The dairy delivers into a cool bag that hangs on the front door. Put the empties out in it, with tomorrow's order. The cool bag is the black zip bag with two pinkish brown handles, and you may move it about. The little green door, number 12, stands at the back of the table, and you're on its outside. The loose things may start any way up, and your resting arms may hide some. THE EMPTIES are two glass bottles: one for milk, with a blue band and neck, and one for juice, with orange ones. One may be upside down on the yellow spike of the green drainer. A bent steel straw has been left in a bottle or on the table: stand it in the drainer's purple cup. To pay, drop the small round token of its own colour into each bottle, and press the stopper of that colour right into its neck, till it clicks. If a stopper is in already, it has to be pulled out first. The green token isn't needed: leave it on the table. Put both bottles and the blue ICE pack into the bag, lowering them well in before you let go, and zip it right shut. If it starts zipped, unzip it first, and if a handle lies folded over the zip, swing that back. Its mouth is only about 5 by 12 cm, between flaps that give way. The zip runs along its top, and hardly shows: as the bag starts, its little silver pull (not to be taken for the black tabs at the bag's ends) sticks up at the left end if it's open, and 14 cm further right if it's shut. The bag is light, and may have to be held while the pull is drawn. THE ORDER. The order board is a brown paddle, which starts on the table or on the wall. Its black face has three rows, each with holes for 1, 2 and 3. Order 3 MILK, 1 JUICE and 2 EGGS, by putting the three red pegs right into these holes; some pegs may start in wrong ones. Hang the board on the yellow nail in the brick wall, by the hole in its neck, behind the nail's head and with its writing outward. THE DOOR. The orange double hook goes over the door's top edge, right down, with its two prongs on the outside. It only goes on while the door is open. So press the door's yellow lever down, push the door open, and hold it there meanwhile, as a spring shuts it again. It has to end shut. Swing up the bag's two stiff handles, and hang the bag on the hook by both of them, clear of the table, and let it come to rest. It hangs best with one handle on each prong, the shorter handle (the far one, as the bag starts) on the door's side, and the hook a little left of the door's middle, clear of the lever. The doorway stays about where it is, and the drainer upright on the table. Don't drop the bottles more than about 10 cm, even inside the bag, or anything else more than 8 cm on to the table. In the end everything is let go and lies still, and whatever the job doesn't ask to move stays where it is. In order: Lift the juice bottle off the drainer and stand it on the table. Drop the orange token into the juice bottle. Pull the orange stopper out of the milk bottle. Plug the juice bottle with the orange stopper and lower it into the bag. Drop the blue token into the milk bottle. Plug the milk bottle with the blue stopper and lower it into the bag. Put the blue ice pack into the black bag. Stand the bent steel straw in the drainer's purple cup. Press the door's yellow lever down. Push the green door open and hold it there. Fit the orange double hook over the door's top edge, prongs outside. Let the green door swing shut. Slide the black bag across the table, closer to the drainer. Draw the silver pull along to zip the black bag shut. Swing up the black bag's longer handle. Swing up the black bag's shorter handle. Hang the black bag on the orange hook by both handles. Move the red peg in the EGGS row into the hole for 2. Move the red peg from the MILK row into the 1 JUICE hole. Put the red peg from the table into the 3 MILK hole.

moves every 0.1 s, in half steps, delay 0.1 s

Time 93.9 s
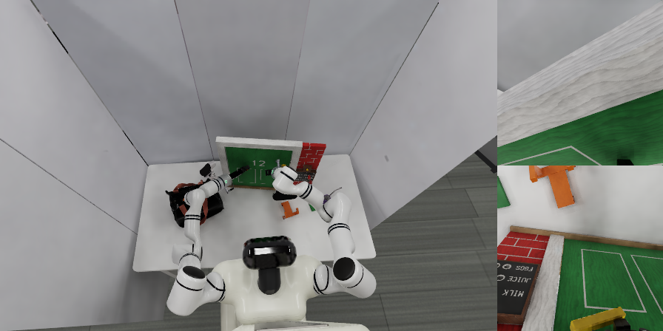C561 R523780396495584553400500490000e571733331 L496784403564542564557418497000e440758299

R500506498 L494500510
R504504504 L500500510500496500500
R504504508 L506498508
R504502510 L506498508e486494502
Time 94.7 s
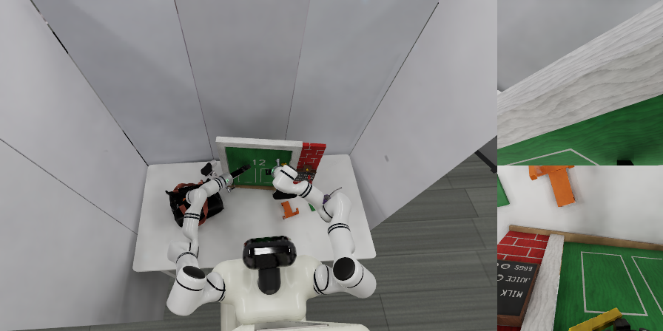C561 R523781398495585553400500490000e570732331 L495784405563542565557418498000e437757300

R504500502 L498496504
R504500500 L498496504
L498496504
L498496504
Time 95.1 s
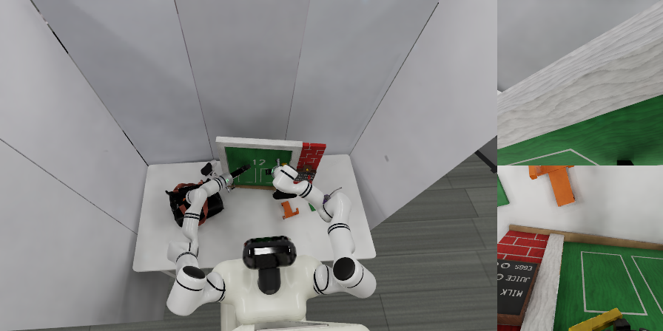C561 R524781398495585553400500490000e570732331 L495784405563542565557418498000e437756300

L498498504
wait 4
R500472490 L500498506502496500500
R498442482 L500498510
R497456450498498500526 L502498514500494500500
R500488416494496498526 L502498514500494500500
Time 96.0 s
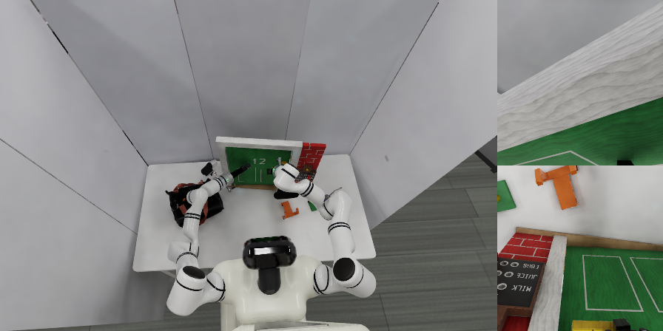C561 R525774393495585552400500491005e572731331 L496784407562542566556417500000e437756300

R530550423478490493520 L502498514e490492506
R553592445466484489500 L502498514502496500500e488490508
R571606460462488491500 L500498514500494500500
R569604462462486493500 L500498514
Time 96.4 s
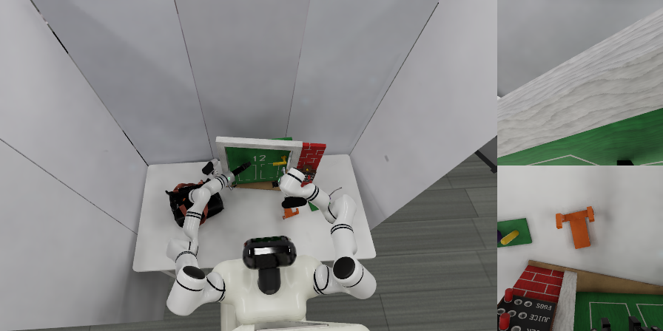C561 R534789379497594533402504481025e576735329 L496784409560542568556418502000e437755301

R569604462462486493500 L500498514502496502500
R567602464462488493500 L500498514502494500500
R557588469468490495500 L500498516
R549574473474492497500 L500498516500496500500e492490510
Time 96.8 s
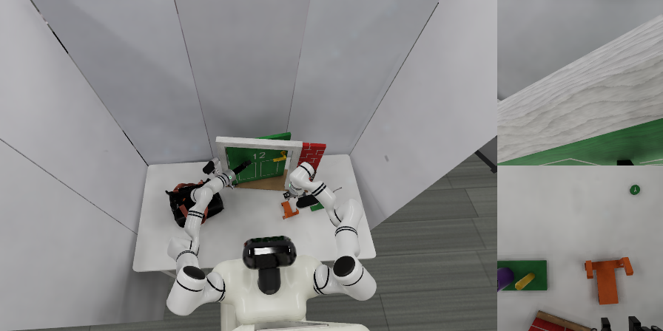C561 R548810371501600507405503470025e581737327 L496784411557542570557418503000e437755302

R535556481480494499500 L500498514500494500500e488490510
R524544487484496500500 L498498514
R504522496494496500500 L498498514502496502500
R494506502 L498498514
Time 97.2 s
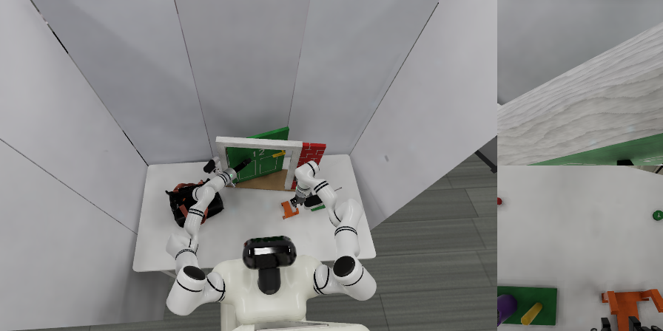C561 R555819367502600495406500467025e581737327 L496784414555542572556418505000e436753304

R492500504 L498498514502494502500
R494500504 L498498514500494500500
R496500504 L498498510
R496500502 L500498504
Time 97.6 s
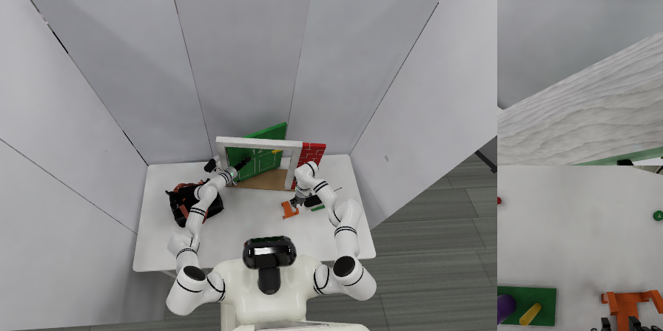C561 R554819368502600495406500466025e580737327 L496784416553543573557418507000e437753304

hold
Le492496502
Le492496502
hold
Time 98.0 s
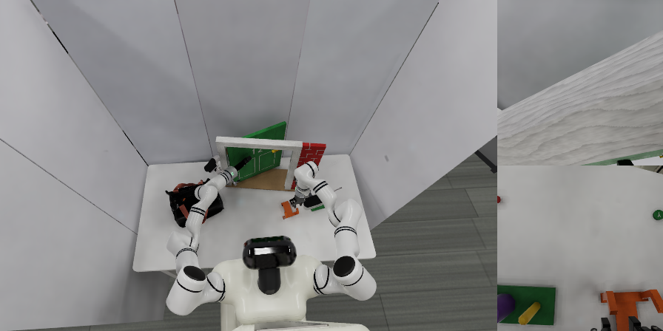C561 R554819368502600496406500466025e580738327 L496784416553542573557418507000e437753305

hold
R504522488
R507540478
R509536476
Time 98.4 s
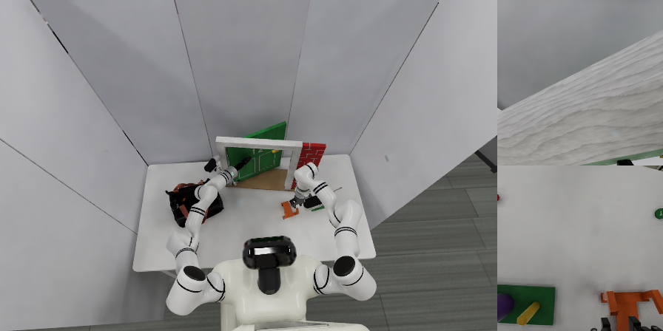C561 R555822366502600496406500466025e581739325 L496784416553542573557418507000e437752305

R504530484
R504528488
R504528486
R504524490
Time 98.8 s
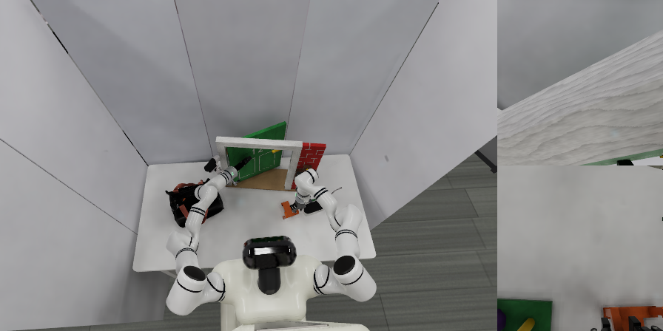C561 R555828364502600496406500466025e582743323 L496784416553542573557418507000e437752305

R504516494
R502512496
R502514496
R502514496
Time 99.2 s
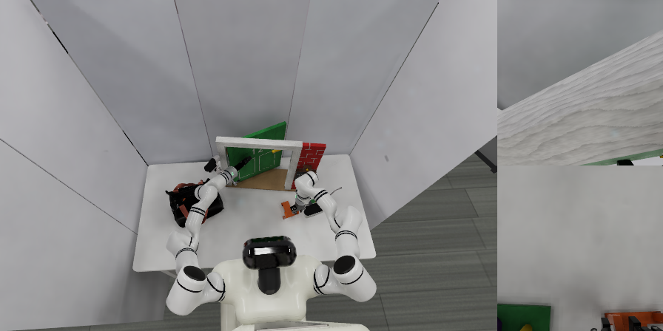C561 R555830363502600496406500466025e582744322 L496784416553542573557418507000e437752305

R504514496
R502514498
R502514496
R502508496498500500474
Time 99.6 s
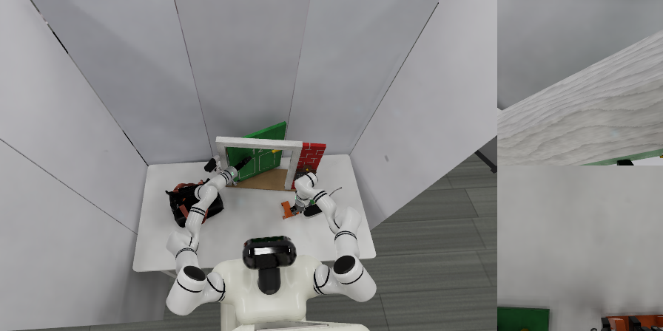C561 R556833363502600496406500466025e581745322 L496784416553542573557418507000e437752305

R502504498498500500474
R500500500500500500486
R500500500500500500490
R500500498500502500490
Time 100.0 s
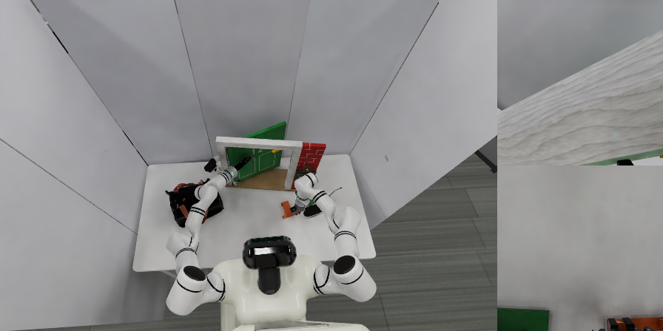C561 R556833363502600496406500465010e581745321 L496784416553542573557418507000e437752305

R502500498500502500490
hold
hold
hold
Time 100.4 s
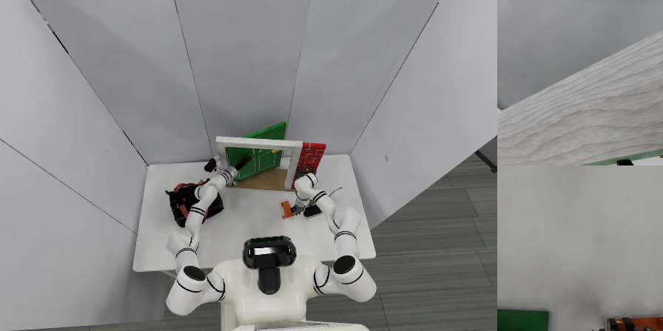C561 R556833363502600496406500466010e582744322 L496784416553542573557418507000e437752305

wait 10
R494464508504498502490
R490430518508498504490
R471414555524498509490
R454414583536498513490
R442410590546496519490
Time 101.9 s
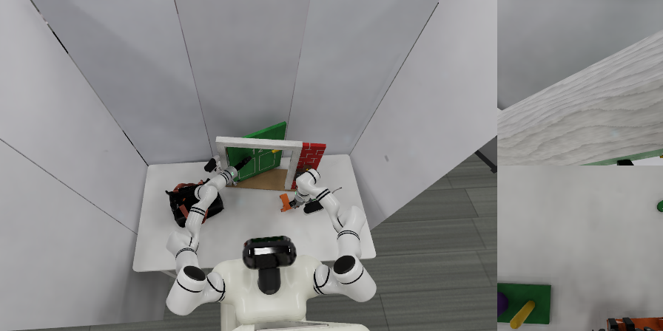C561 R550818372496599511406500465010e586743322 L496784416553542573557418507000e437752305

R442408590548498519490
R444402579551498521490
R440394572555496521490
R445388553557496524490
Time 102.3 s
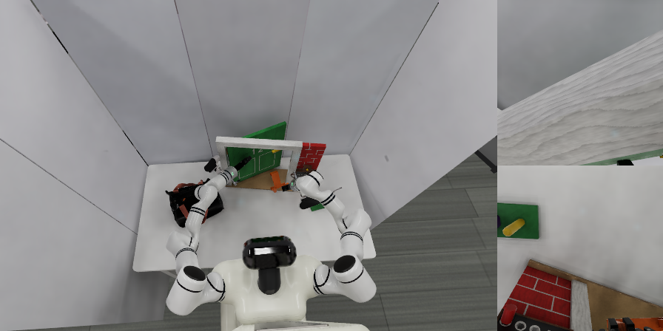C561 R538797389481587546407499464010e590745318 L496784416553542573557418507000e437752305

R443382539561496524490
R450394513555498521490
R456404495549496521490
R466420485542496517490
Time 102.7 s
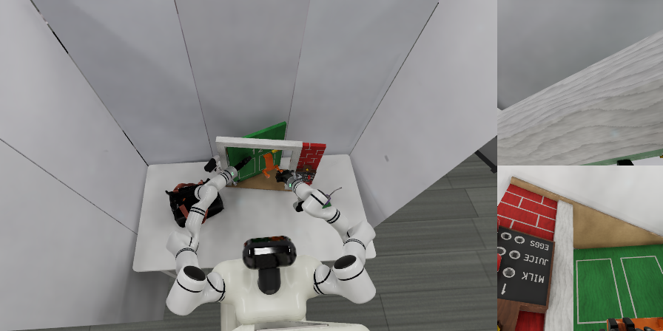C561 R529774394469558576408500462010e593752308 L496784416553542573557418507000e437752305

R474434481536498515490
R476452483526498513490
R482464488518500508490
R490480494510500504490
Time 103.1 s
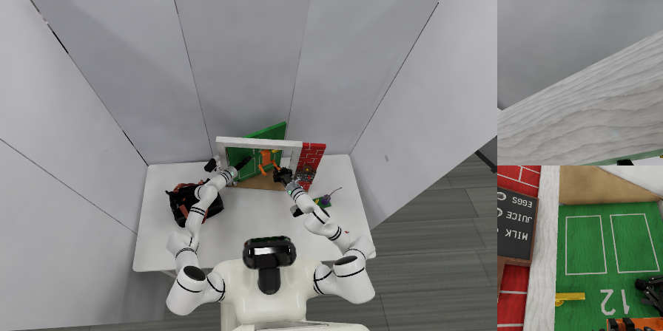C561 R525763392465539585408501462010e593759298 L496784416553542573557418507000e437752305

R490494496
R494500498
R496498498e506496504
Re510492506
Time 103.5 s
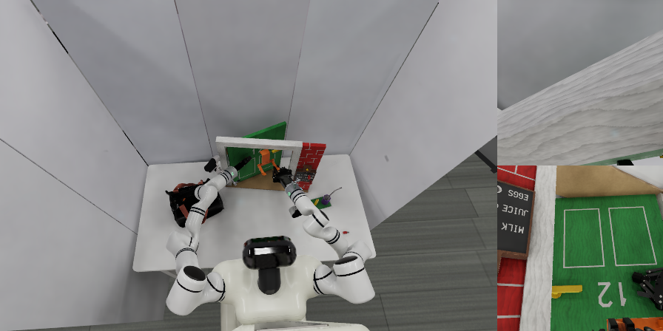C561 R525762391465537586408500462010e591761295 L496784416553542573557418507000e437752305

R496498500
R494498500
Re506494506
Re512492506
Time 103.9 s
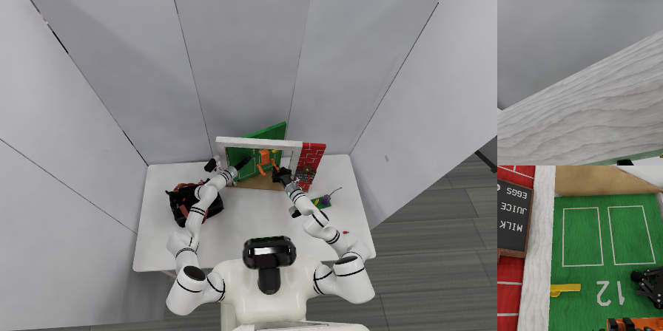C561 R524762391464537586408500461010e590761295 L496784416553542573557418507000e437752305

Re514492508
Re514492508
Re514492508
Re514492508
Re514492508
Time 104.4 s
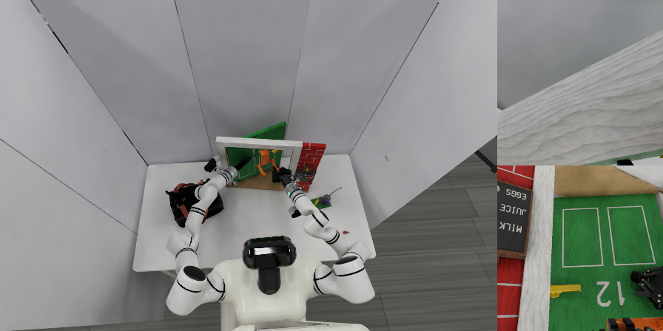C561 R524762391464537586408500461010e590761296 L496784416553542573557418507000e437752305

R491500526
R481500552500498500490
R470496565
R470494567500496500490
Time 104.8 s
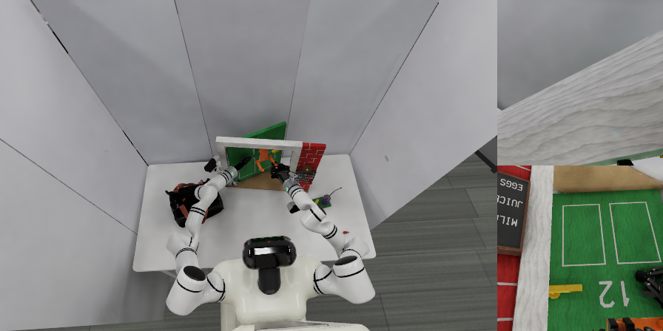C561 R521763400464538585408500461010e588759301 L496784416553542573557418507000e437752305

R481494542
R483488536
R481486544502496500490 Le486492504
R483466532 Le486492504
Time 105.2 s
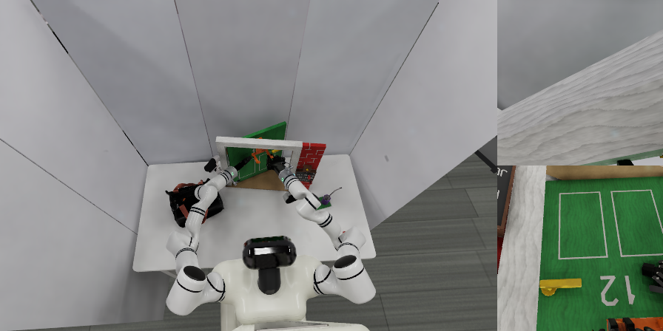C561 R517762409462538584409499459010e586755309 L496784416553542573556418507000e436752305

R492454514
R484466514
R479484523
R477500523e487480526 L498500498
